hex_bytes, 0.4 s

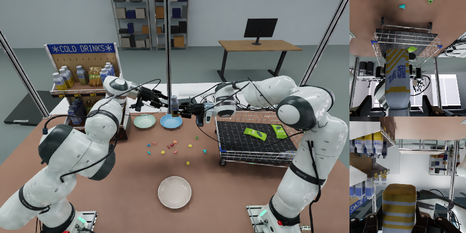R 1 598 838, -100 1 -2, 2 3 -100, 47. L -43 541 837, 91 41 5, -5 -2 100, 80. Camera 996, 0 61 79, 100 0 0

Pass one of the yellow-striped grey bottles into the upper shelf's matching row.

7FB7FF80B80280A806DF88008008007FB7F880B1B2
